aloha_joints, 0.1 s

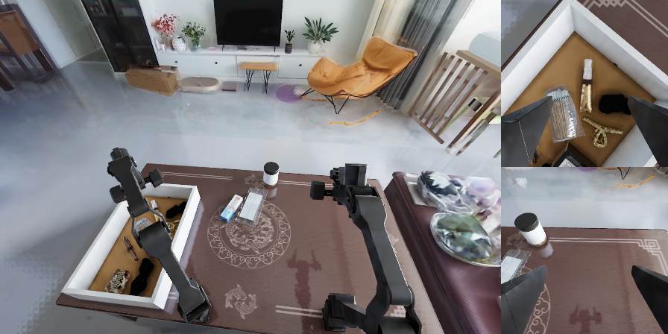R joints 0 70 74 -43 0 1, 357 -231 295, 77 0 -63, -2 -100 -2, 86. L joints 39 120 123 -71 0 1, 376 528 198, 29 22 -93, 60 -80 0, 80. Camera -128 35 888, 70 5 -72, 5 -100 -1
[0.676, 2.099, 2.139, -1.246, 0.006, 0.023, 0.93, -0.005, 1.224, 1.293, -0.753, 0.000, 0.022, 1.00]

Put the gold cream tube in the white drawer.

[0.676, 2.059, 2.141, -1.297, 0.004, 0.024, 1.00, -0.005, 1.224, 1.293, -0.753, 0.000, 0.022, 1.00]
